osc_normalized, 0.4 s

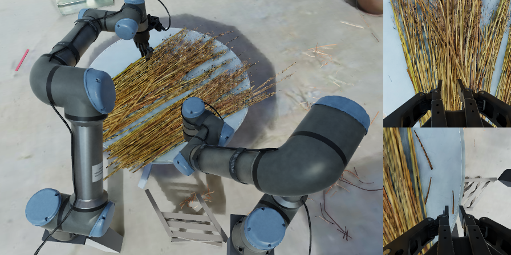R 336 -96 53, 0 0 -100, -83 -56 0, 21. L 747 167 159, 0 0 -100, -69 -72 0, 30. Camera -173 -137 1090, 51 4 -86, 9 -100 0

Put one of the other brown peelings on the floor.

[-0.003, -0.002, -0.195, 0.000, 0.000, -0.006, 0.53, 0.000, 0.000, 0.000, 0.000, 0.000, 0.000, 0.31]
